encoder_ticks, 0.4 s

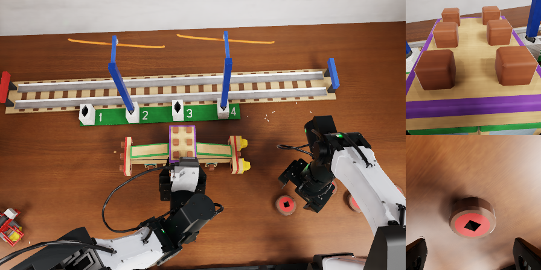R joints 2 85 50 -64 -10 47, 194 -213 65, -15 18 -97, -72 -69 -1, 70. L joints -58 87 20 35 -55 -20, 277 65 105, 95 1 -32, -2 -99 -10, 64. Camera 29 22 899, 37 -1 -93, -4 -100 0
2070,3010,2611,1324,1932,2582,70,1390,3039,2275,2451,1425,1824,64

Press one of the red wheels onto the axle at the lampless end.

2074,3018,2602,1326,1924,2592,70,1389,2958,2318,2371,1400,1792,23
